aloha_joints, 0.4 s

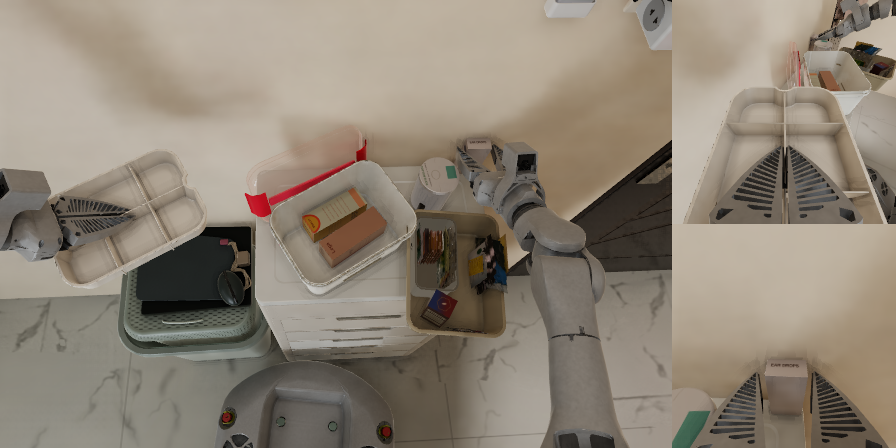R joints -30 -25 -21 -47 24 -25 15, 704 -313 89, 82 16 -55, 19 -98 0, 66. L joints 52 72 14 -93 -35 33 -59, 446 314 201, 42 -57 -71, -81 -59 0, 3. Base. Camera 165 -34 931, 38 0 -92, 8 -100 3
[0.913, 1.255, 0.253, -1.624, -0.612, 0.573, -1.038, 0.02, -0.527, -0.432, -0.366, -0.822, 0.426, -0.441, 0.257, 0.55, 0.000, 0.000, 0.000]

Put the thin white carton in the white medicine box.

[0.913, 1.255, 0.253, -1.624, -0.612, 0.573, -1.038, 0.00, -0.528, -0.432, -0.366, -0.820, 0.426, -0.432, 0.257, 0.45, 0.000, 0.000, 0.000]
